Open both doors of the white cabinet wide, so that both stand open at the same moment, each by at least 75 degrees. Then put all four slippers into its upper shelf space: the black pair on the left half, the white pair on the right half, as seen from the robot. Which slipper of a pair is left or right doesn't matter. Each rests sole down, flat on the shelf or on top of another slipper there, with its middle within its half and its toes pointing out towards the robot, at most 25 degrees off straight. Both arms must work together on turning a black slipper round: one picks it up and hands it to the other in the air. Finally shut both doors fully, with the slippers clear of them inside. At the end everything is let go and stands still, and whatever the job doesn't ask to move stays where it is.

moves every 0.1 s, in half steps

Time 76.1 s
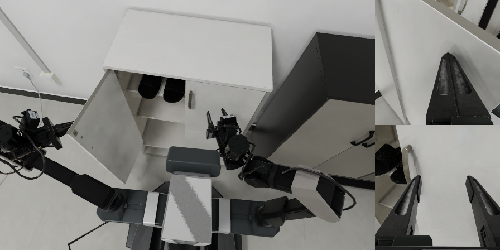C563 R524658346477505597597501523049 L413657333581512558559490420000

L559502468505462508500
L562504470507460507500
L558504477507460507500
L561504484505460506500
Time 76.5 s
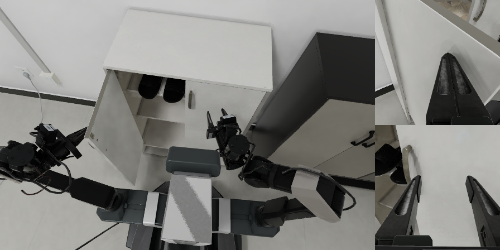C563 R524658346477505597597501523049 L424657328563511577578492438000

L567504490503458506500
L584506498500462504500
L595508509500466504500
L592510516499466506500
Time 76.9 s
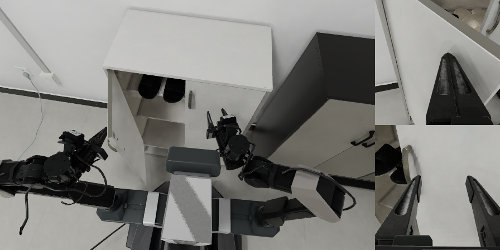C563 R524658346477505597597501523049 L439656328541511590591492459000

L584510520499462506500
L583508533497464508500
L584508544493466509500
L580508559491472511500
